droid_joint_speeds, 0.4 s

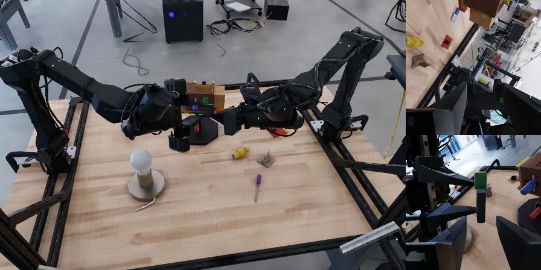R joints 32 95 69 -11 59 59, -85 -34 243, 54 79 -30, 68 -61 -40, 30. L joints -25 93 65 -2 -53 -138, -58 17 242, 50 -81 -31, 48 -3 87, 35. Camera -659 95 726, 72 -11 -69, -15 -99 0

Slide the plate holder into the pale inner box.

[-0.06, 0.04, 0.00, 0.09, -0.05, -0.07, 0.64, 0.00, -0.01, 0.00, -0.01, 0.00, 0.00, 1.00]
